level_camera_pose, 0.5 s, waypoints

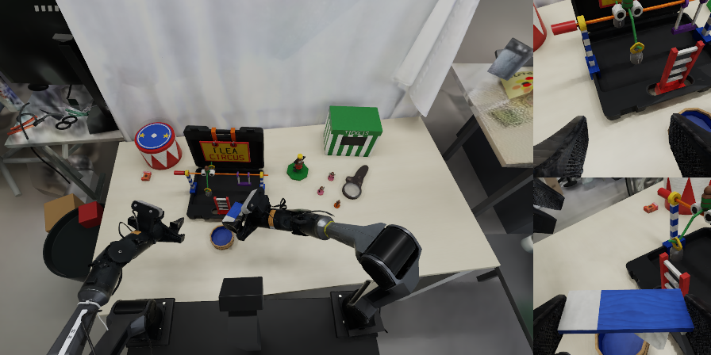R -94 768 365, -84 44 31, 43 20 88, 83. L -282 756 344, 25 64 72, 95 0 -33, 60. Camera 950, 0 84 54, 100 0 0
R477692341416544531543520588083 L430689336525564572595500467060

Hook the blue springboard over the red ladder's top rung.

R464695346406535505506502600072 L430689336525564572595499467061
